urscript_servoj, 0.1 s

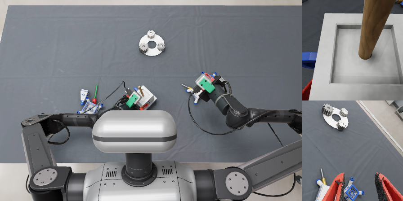R joints 34 108 -21 -66 -71 42, 392 -251 281, 82 27 -51, 54 -66 52, 32. L joints 2 148 -52 90 59 -60, 379 10 69, 57 -60 -57, -72 -69 0, 70. Camera 30 -19 1142, 31 -2 -95, -3 -100 1
servoj([0.5927, 1.8771, -0.3588, -1.1530, -1.2456, 0.7400]) # right
rq_move(172) # right
servoj([0.0377, 2.5786, -0.9069, 1.5651, 1.0306, -1.0488]) # left
rq_move(73) # left

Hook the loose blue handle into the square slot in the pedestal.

servoj([0.5788, 1.9146, -0.3669, -1.1270, -1.2356, 0.6935]) # right
servoj([0.0342, 2.5852, -0.9031, 1.5559, 1.0634, -1.0540]) # left
rq_move(182) # left
